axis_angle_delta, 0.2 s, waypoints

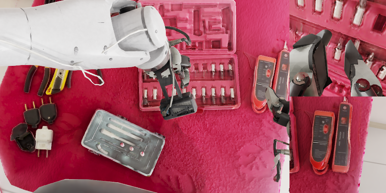R 450 -230 163, 80 15 -59, 18 -98 0, 121. L 441 6 47, 4 -39 -92, -46 81 -36, 12. Camera 197 8 956, 19 6 -98, 29 -96 0

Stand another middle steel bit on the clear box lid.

left position: 0.5 -0.2 -0.5; rotation: 0.66 -0.66 -0.36 5.6; gripper: 1.1
